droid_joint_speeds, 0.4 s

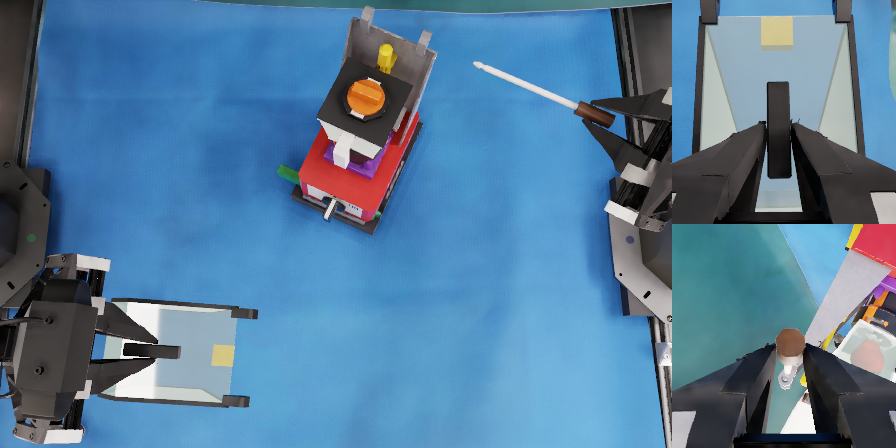R joints 25 -48 50 -51 76 -138, 78 -256 261, 60 51 -62, -80 35 -48, 13. L joints -43 -26 38 28 46 -49, -147 174 225, -3 -64 -77, -100 6 -1, 12. Camera -153 3 790, 22 -1 -97, 1 -100 1

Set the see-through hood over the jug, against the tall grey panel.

[0.00, 0.00, 0.00, 0.00, 0.00, 0.00, 1.00, 0.24, 0.23, -0.76, -0.01, 0.73, -0.14, 1.00]
